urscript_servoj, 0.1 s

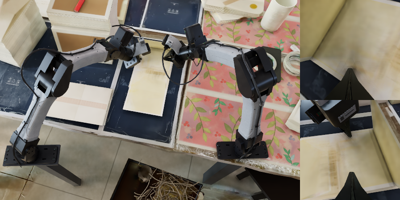R joints 26 113 73 -12 -31 -33, 398 -129 73, 25 69 -68, 94 -35 -2, 0. L joints -41 141 109 -21 11 31, 437 -11 18, 32 -54 -78, -94 -30 -17, 0. Camera -256 -29 1026, 43 -2 -90, -3 -100 1
servoj([0.4470, 1.9800, 1.2702, -0.2058, -0.5436, -0.5703]) # right
rq_move(255) # right
servoj([-0.7163, 2.4533, 1.9062, -0.3677, 0.1993, 0.5339]) # left
rq_move(255) # left

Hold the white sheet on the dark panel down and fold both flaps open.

servoj([0.3564, 2.1481, 1.5774, -0.3735, -0.6013, -0.6676]) # right
servoj([-0.7170, 2.4683, 1.9273, -0.4026, 0.1976, 0.5317]) # left
